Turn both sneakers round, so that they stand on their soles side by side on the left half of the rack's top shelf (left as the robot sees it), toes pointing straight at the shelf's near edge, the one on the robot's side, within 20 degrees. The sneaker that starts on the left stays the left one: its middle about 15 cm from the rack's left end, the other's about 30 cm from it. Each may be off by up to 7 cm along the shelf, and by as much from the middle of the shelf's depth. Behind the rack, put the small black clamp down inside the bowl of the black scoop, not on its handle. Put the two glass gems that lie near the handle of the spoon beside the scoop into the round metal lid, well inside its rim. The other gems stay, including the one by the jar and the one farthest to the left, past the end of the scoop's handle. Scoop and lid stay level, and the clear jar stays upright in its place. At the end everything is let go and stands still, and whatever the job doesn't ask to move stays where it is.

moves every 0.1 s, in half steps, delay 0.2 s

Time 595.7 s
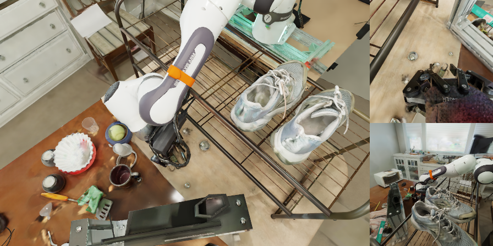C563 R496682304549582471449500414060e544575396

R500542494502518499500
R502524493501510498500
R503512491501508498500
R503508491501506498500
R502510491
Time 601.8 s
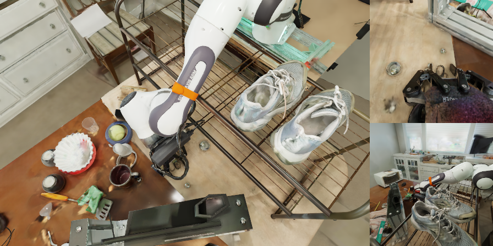C563 R497695295542580458428501430060e545583395

R519502473
R516502476
R509494489501496504500
R506486500503488503500
R510480512504476505500
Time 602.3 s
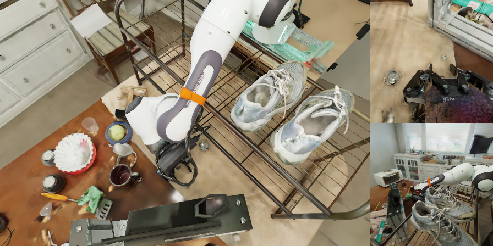C563 R502695290542580458429501430060e548583393

R516478525506466507500
R519480530508464506500
R520484532508468506500
R519488530508470506500
R519488530507472504500
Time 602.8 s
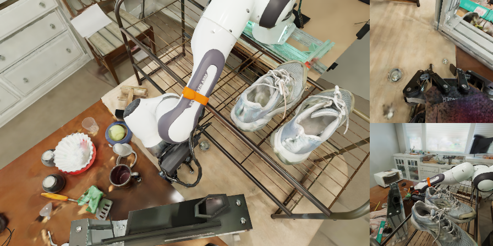C563 R504692291545581463437500423060e548583392

R516488526506478505500
R514488525505480503500
R514488527505480503500
R511488528505482503500
R507486525505486503500
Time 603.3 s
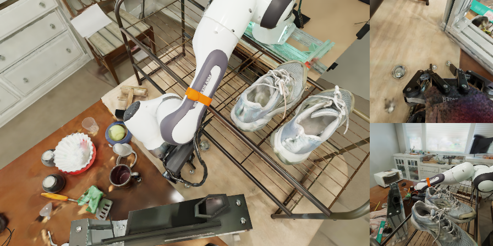C563 R507692292547583468445499416060e549583392

R505486524505488503500
R505486524505490503500
R505486524507490502500
R505486524507490502500
R506486519504492501500
